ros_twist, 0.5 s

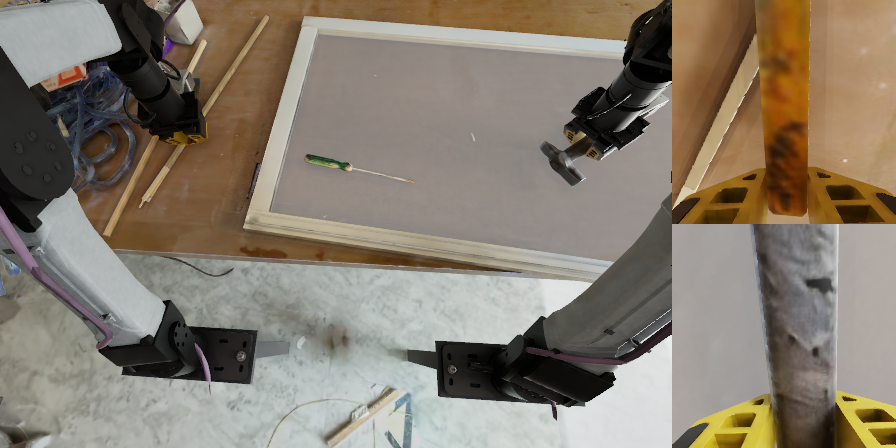R 396 -428 29, 3 -19 -98, -81 -58 8, 26. L 384 314 43, 3 1 -100, 22 -97 0, 18. Camera 27 -8 545, 35 6 -93, 5 -100 -4

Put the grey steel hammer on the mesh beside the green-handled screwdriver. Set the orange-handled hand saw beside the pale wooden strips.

right_twist: {linear: {x: 0.013, y: 0.085, z: 0.004}, angular: {x: 0.02, y: 0.01, z: 0.72}}
right_gripper: {position: 0.000}
left_twist: {linear: {x: -0.141, y: 0.052, z: -0.004}, angular: {x: 0.00, y: -0.05, z: -0.43}}
left_gripper: {position: 0.000}
